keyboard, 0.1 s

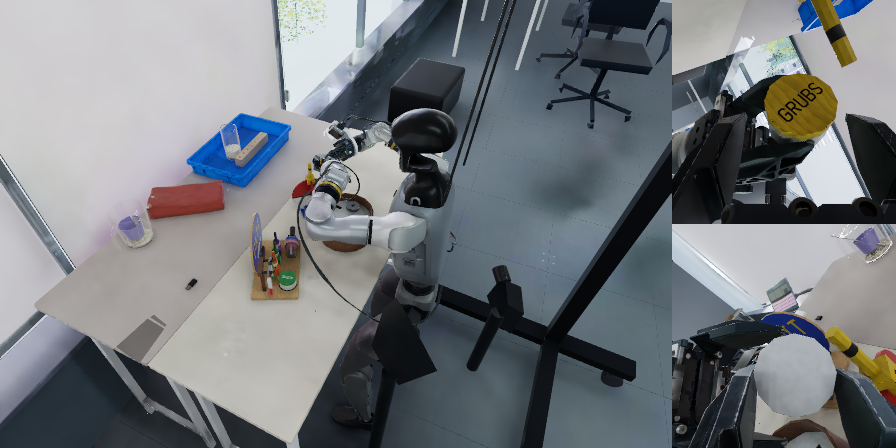R -29 763 1046, -80 4 -60, -38 74 55, 40. L -30 761 1026, -22 38 90, -90 -45 -3, 56. Camera 966, 1 70 71, 100 -1 0

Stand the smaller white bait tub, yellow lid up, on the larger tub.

R> x40 L> a1 f1 w2
